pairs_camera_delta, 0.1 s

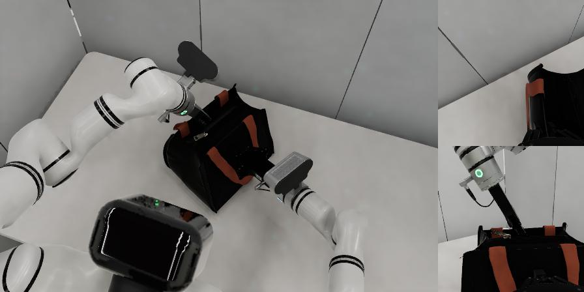R 44 9 1028, -61 -49 62, 77 -55 33, 0. L -43 -77 1047, 24 9 97, 70 68 -24, 16. Camera 1012, 0 -51 -86

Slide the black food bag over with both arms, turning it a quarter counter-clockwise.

R: position x=+3 y=-2 z=+0 rotation rx=+0.1 ry=+0.1 rz=+0.1 | L: position x=+0 y=-1 z=+0 rotation rx=+0.0 ry=+0.1 rz=+0.1 grip=-16
